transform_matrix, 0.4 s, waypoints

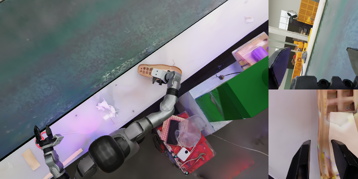R 162 -420 30, 35 26 -90, 59 -81 0, 29. L 290 236 178, 96 -24 -11, -17 -24 -96, 81. Camera 9 -138 1468, 13 -9 -99, -59 -81 0
right matrix: 0.726 0.593 0.348 0.162 0.533 -0.805 0.259 -0.420 0.434 -0.002 -0.901 0.030; gripper: 0.029
left matrix: -0.207 -0.168 0.964 0.290 -0.940 -0.241 -0.243 0.236 0.273 -0.956 -0.108 0.178; gripper: 0.081

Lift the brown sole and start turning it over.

right matrix: 0.732 0.594 0.334 0.161 0.535 -0.804 0.259 -0.419 0.423 -0.011 -0.906 0.027; gripper: 0.000
left matrix: -0.207 -0.168 0.964 0.290 -0.940 -0.240 -0.243 0.236 0.273 -0.956 -0.108 0.178
